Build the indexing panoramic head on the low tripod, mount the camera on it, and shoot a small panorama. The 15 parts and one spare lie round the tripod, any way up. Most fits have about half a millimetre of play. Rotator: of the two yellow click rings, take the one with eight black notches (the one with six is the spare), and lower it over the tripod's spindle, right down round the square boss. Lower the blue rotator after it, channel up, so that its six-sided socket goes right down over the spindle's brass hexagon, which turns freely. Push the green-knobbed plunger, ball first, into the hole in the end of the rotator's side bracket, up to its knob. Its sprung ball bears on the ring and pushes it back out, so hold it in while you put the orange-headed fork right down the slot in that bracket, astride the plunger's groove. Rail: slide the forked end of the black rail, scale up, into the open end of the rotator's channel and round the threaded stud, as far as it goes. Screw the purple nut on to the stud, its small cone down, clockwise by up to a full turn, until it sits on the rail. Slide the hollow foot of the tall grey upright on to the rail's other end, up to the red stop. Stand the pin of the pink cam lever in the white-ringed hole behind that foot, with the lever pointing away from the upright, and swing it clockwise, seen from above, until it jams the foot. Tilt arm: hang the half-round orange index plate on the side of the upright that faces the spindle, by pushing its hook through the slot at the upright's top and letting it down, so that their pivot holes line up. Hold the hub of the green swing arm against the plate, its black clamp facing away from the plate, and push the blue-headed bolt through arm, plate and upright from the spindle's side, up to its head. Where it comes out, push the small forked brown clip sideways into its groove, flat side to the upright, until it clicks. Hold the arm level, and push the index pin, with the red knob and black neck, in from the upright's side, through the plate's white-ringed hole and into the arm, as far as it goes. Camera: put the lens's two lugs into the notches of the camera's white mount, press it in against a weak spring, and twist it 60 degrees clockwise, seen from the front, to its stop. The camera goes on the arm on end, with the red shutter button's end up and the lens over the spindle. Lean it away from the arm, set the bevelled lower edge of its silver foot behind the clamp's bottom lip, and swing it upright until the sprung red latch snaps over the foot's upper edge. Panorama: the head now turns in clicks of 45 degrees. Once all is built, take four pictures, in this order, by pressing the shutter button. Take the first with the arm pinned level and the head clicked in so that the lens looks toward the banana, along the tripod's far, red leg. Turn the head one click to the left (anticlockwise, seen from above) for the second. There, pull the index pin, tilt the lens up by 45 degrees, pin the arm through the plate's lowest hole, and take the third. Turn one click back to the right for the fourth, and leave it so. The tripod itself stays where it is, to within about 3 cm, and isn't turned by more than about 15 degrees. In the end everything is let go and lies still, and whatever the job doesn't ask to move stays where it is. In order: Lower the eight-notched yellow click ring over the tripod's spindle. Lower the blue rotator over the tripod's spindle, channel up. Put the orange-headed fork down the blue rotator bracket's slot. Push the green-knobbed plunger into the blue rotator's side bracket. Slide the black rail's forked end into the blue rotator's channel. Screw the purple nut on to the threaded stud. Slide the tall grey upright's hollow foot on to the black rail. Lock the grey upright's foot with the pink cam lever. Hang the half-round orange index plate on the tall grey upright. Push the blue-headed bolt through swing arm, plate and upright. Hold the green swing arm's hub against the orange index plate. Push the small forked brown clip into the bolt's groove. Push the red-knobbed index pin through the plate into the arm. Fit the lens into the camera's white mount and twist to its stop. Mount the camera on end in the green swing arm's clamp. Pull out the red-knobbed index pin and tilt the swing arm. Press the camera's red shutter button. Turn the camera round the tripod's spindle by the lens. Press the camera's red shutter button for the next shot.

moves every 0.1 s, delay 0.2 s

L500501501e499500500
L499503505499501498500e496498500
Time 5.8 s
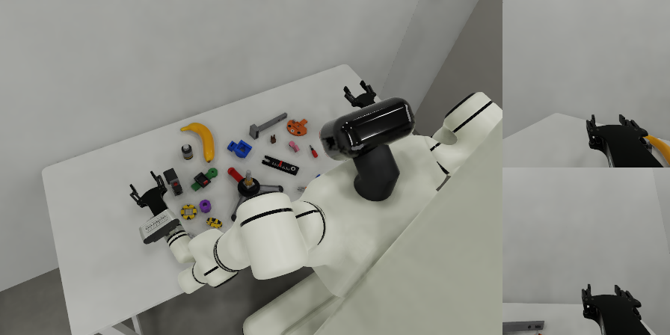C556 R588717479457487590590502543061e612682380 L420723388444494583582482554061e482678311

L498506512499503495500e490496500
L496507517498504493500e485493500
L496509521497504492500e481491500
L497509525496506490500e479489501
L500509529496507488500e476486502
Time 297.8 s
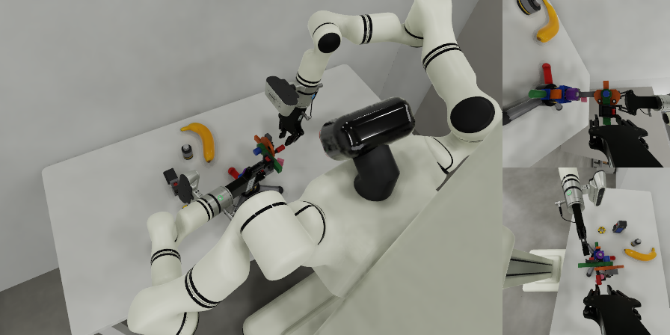C556 R523699406481598491452499588023e592616419 L508706385568527568522404516046e464663282

R507504511502510502500 L482510513500499511500
R507505512502514504500 L477514516499498515500
R507505510502510503500 L481509513499499512500
R507504510501510503500 L482509512499499512500
R507505512501514504500 L477514516499498515500
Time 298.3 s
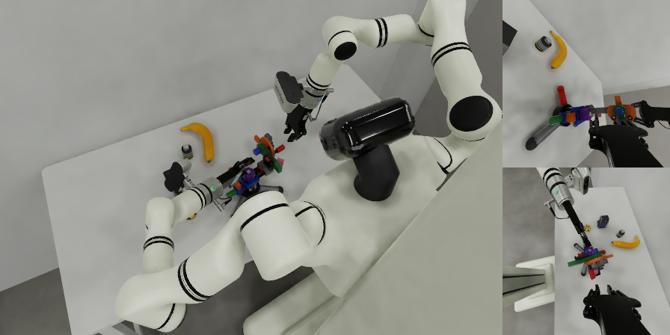C556 R527702411475597499472494596023e599616420 L497712393557542570543412518046e459659286

R508505510501510502500 L482509513500499512500
R507506509501510503500 L482509513500500512500
R507508512501514505500 L477514516499499515500
R508507509501510503500 L481509514499499512500
R507509509501510504500 L481508514500500512500e488485517
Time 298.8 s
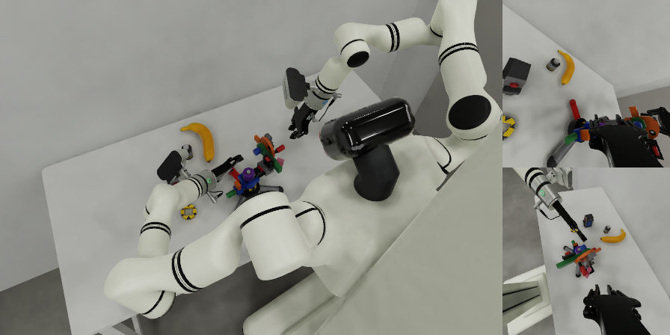C556 R530704416469595507494491599023e606617420 L487718399544555571561424521046e455655291

R507513512501513506500 L475513517499499515500
R508511509500509503500 L478507515499499512500
R507512508500509504500 L479505516500500513500
R507515511500514506500 L475513517499499516500
R509513507499510504500 L480506516500500513500
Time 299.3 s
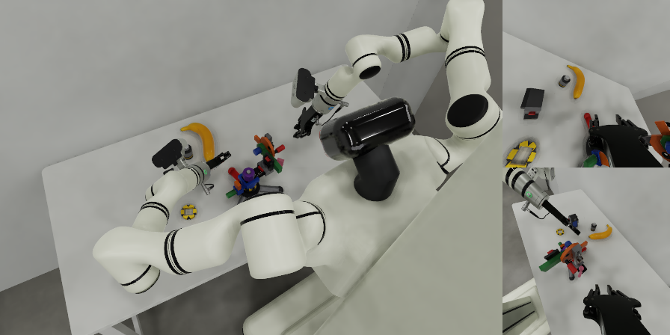C556 R533709421464592515514490598023e613621420 L477724406530565570575439525046e449648301

R507513507499509505500 L480502519501502513500
R507516511500513507500 L474511519499500516500
R508514507499509504500 L483509514499501512500
R507513504498508505500 L486510514499502512500
R507515510499512507500 L477515516497499515500
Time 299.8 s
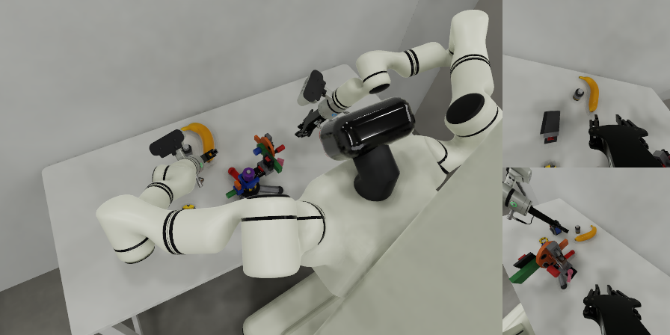C556 R537716426459588523536493593023e620629417 L465730414512571569587459527046e448645312

R508514507499509505500 L486511513498500511500
R505511504499507504500 L488512512498500511500
R504509506499508505500 L478513516497499515500
R504508503499506504500 L487511513498500510500e510506519
R502504502499503501500 L492510512498500507500e509503518
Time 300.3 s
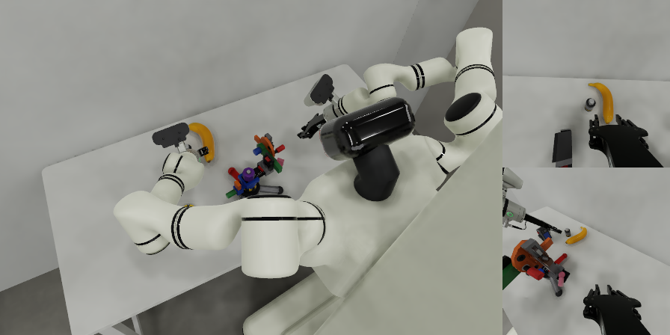C556 R540722430455585528550498586023e627637414 L454735421493574566594482530046e453652319

L487510512498500509500
L490509512499500508500
L494508509499500506500
L496505506499500503500
L499505505
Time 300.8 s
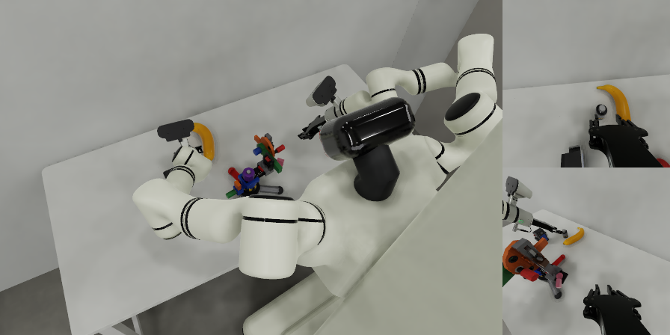C556 R541723431454584529554500584023e628639413 L448741427481575564595497531046e459655327

L499507503
L500508503
L500507503500500501500
L500506503
L501507503
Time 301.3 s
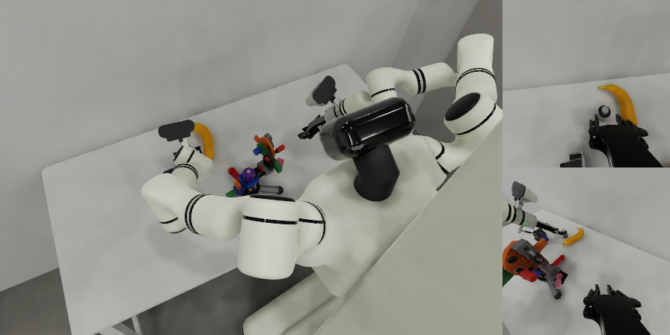C556 R540723431454584529554500584023e628639413 L446744429480575564595499531046e461656331

L500505502
L501502501
hold
hold
hold
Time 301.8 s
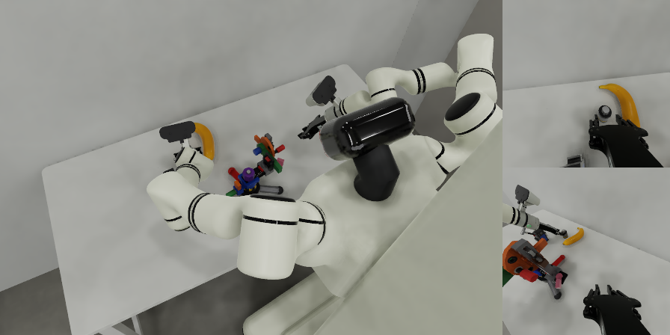C556 R540723431454584529554500584023e628639413 L446746430479574564595500531046e463657332

L500503502
L499505504
L500505505
L501504505
L501505505
L501505505
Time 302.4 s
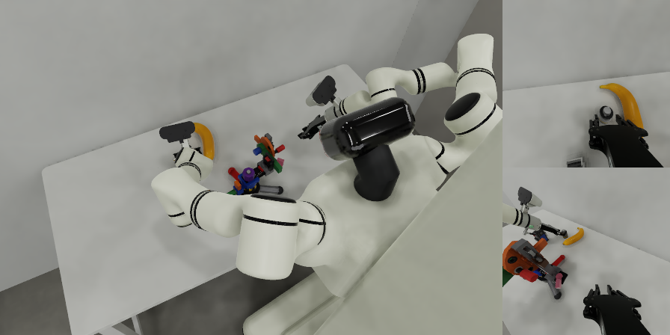C556 R540723431454584529554500584023e628639413 L445748431479574564595500531046e465657335

L500504506
L500504506
L501504506
L502503504
L502502503
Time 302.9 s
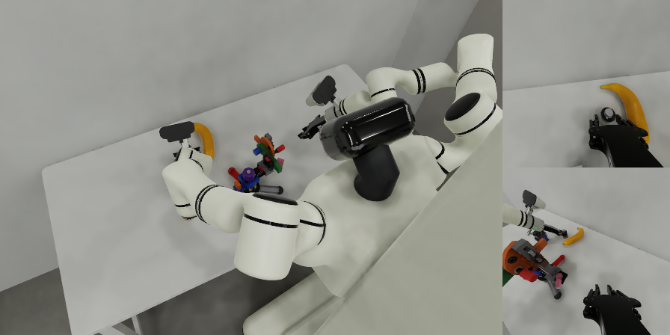C556 R540723431454584529554500584023e628639413 L444750433479574563595501531046e469657339

L500502502
L501502503
L501502503
L501502503
L501502502
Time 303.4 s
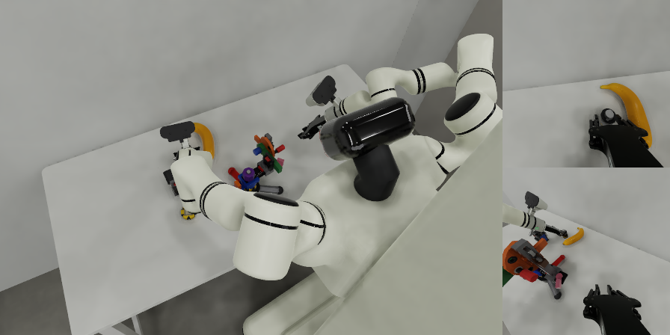C556 R540723431454584529554500584023e628639413 L444752434479574564595501530046e472657342

L502501501
hold
hold
L501500500500500500460
L501500500500500500460
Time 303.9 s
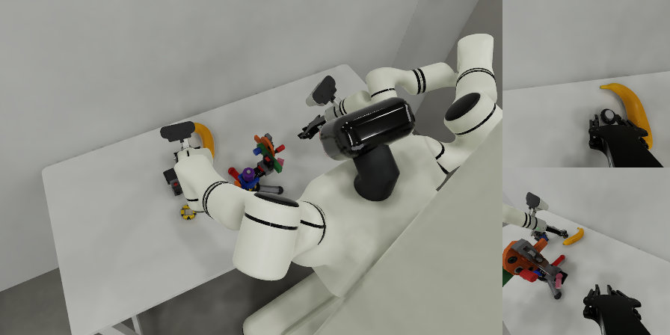C556 R540723431454584529554500584023e628639413 L444752435479574564595500531046e474658343

L500500500500501501466
L499500500500500501466
L500500500500500500466
hold
hold
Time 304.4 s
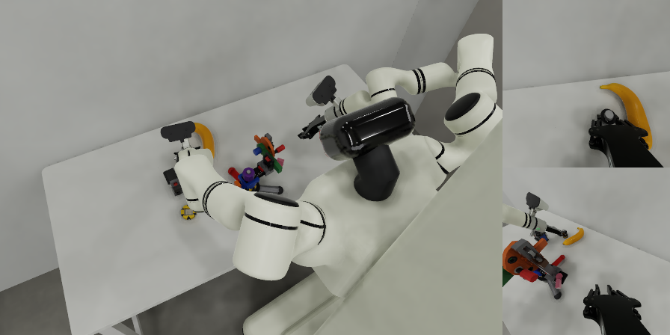C556 R540723431454584529554500584023e628639413 L445752435479574564595501531035e474658343

hold
hold
R497497499501496502500 L500491500
R494494498502493504500 L501481499
R494491498503492506524 L503471498503505500490
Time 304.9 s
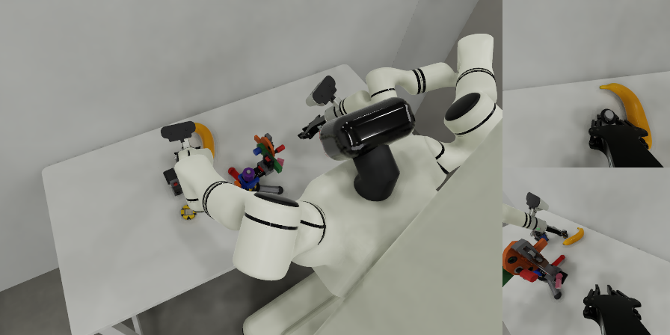C556 R540723431453584529553500585023e629639412 L446752435480575564595499532035e472657342

R492489497503489507524 L507468495506507496490
R494491497503491505514 L505475492505505494490
R494490500504492506500 L507475493505505493490
R490488497505489507500 L515472494507506491490
R494490499504491506500 L511474496507505493490
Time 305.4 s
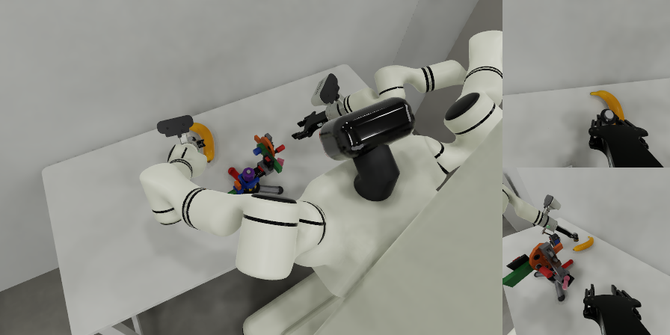C556 R535717430440576525537499593046e633636411 L452739434492571570597489523035e459650333

R493490499504491507500 L510475495507505493490
R492488498505490508500 L516470496509506492490
R493490499504492506500 L512468501509505494490
R493490499505493507500 L513472498508506493490
R489486498507491509500 L517472495509507492490
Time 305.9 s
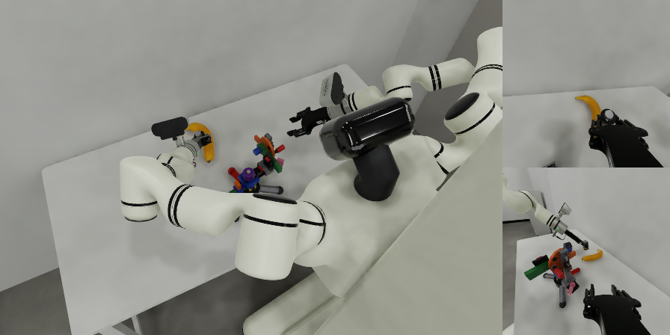C556 R530711428427566518519494598046e637633409 L461726430510561578596472510035e450639328

R492490497506492507500 L515471500509506494490e494498486
R492491498506493507500 L516475496508505493490e494503483
R491489497507492508500 L517477491509507493490
R492491496506493507500 L515479494508505494490
R492490496506493508500 L514477496508505494490
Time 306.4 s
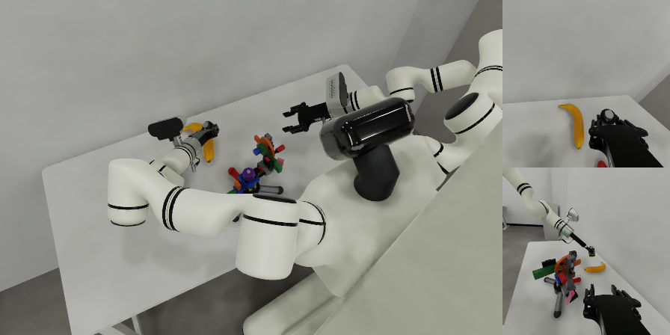C556 R525705427416553514506484598046e638633408 L470712428527546585591458494035e447635324

R490488496508493509500 L518472494509506491490
R492491497506494507500 L515477495508505494490e499511484
R492491496506494508500 L514478495509504494490e500515482
R490488496509493510500 L518479491509505492490
R491490495506495508500 L516480494508504493490
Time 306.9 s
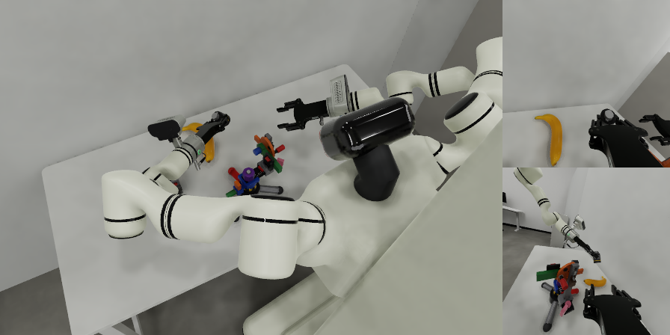C556 R520699426408539509497471596046e638638407 L479699426540528587583449478035e447637319

R491490496507496509500 L516476496509504493490
R488486496510494511500 L519474494510504492490
R492492495506496508500 L514480496508503494490e504514492
R491489495507496509500 L511486497506503495490e504513493
R488486495511495512500 L510488496506502496490
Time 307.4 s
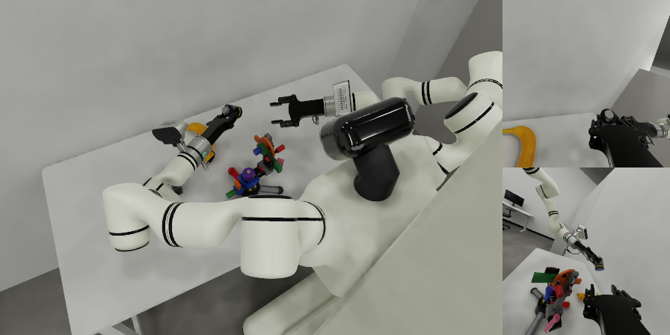C556 R514692425403522504494455589046e637646405 L488687423550508587574443463035e447641316

R485486495511496512500 L507491498504501497490
R486489494508497510500 L503497500
R488491495506498508500
R493495497503499504500
R493498497
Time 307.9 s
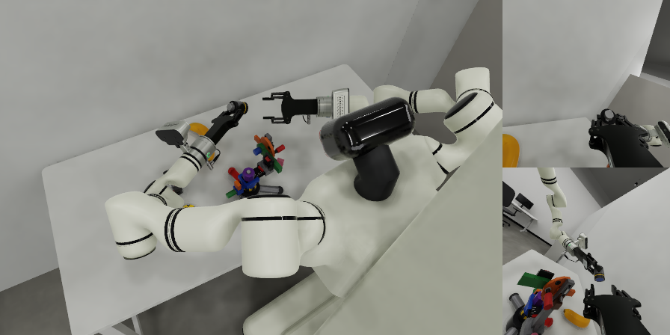C556 R508686424400503501498439579046e632655403 L491683422552500585570442458035e449645314

R492499498
R492499499501499501500
R492499499
R492499498
R492499498
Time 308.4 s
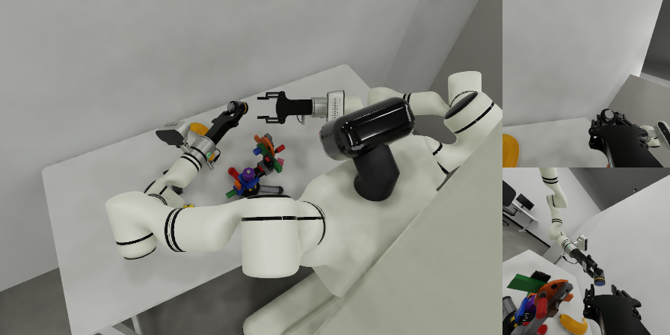C556 R504685423400501500499437578046e629658403 L491683422552500585570442458035e449645314

R494499500
R497499500
hold
hold
hold
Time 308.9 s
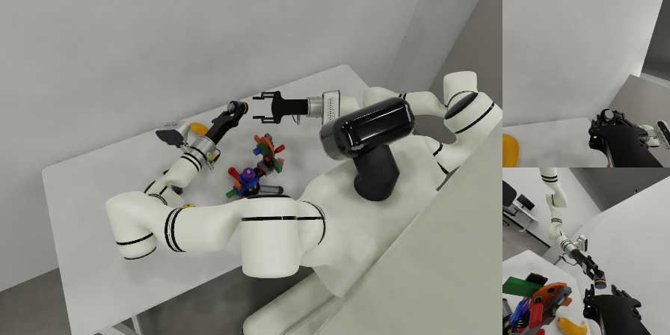C556 R502685423400500499499437578046e626659404 L491683422552500585570442458035e449645314

R497500499
R494500499
R495500500
R495500500
R493500500499500500500
R494499500
R494500500
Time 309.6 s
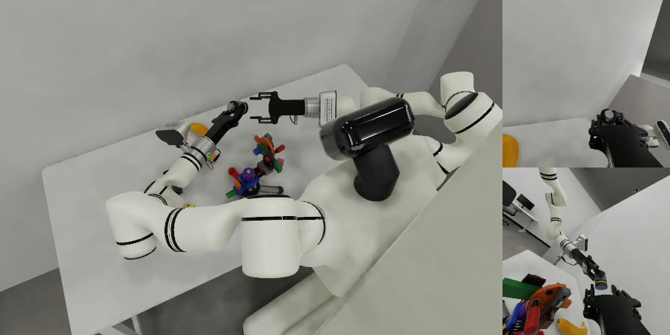C556 R499685423400500499499437578046e625659405 L491683422552500585570442458035e449645314

R493501500499500500500
R494500500
R495500499499500499500
R494500500
R494499499
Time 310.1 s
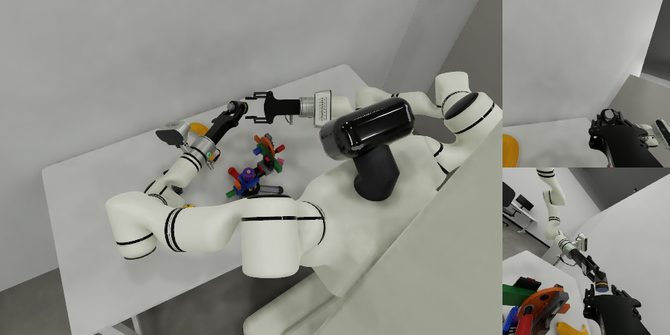C556 R496685423400501500499438578046e622660405 L491683422552500585570442458035e449645314

R495499499
R496500499
R496500499
R496500500
R497500500
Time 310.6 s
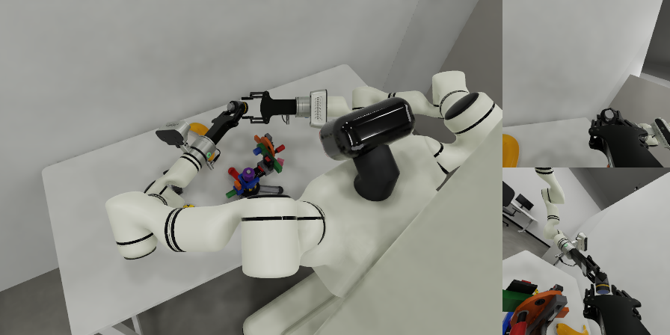C556 R494685423400501499499438579046e620660406 L491683422552500585570442458035e449645314

hold
hold
hold
R500500500499500500460
R500500500499500500460
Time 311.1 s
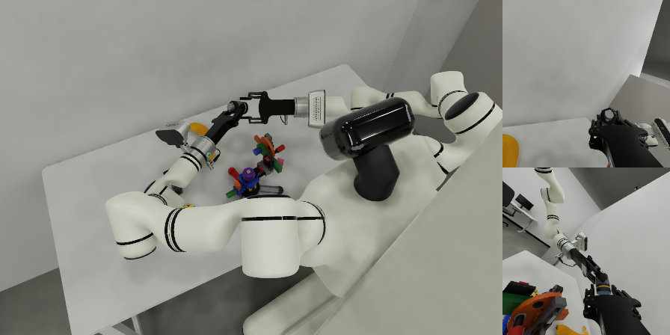C556 R493685423400501499499438579046e620660406 L491683422552500585570442458035e449645314

R500500500500499500466
R500500499500499500466
R501500499500500500466
hold
hold
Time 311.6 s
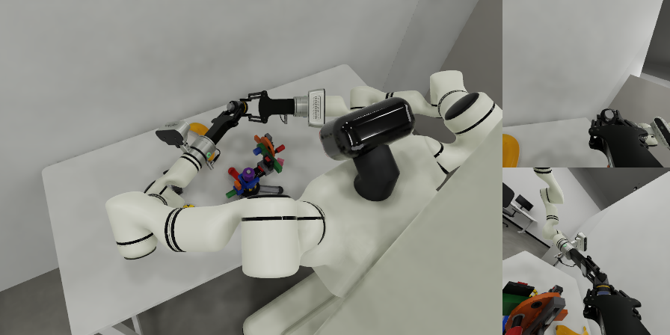C556 R493685423400501499499439579035e619660406 L491683422552500586570442458035e449646314

hold
hold
L500500500500500500514
L500500500500500500511
L500500500500500500509
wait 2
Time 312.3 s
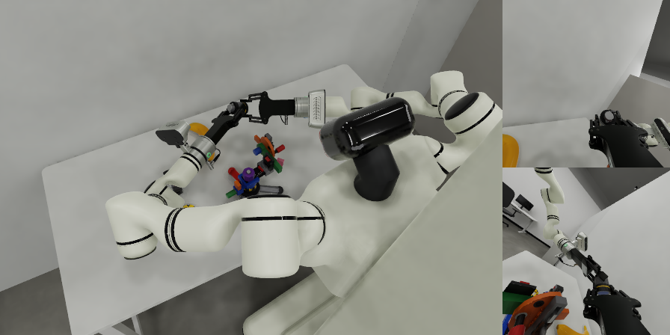C556 R493685423400502499498439579035e620660406 L491683422552500585570442458045e449645314

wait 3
L498500496
L495500493
L493501490
L493502488
L494502487
L495502489
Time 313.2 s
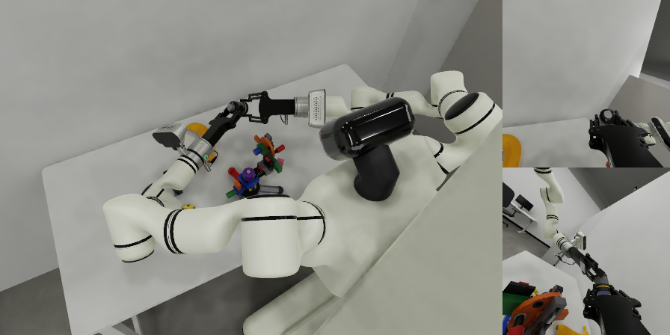C556 R493685423400501499499439579035e620660406 L489682419552499586570443457045e448645312

L496502491
L497502495
L498502495
L497502493
L496502492
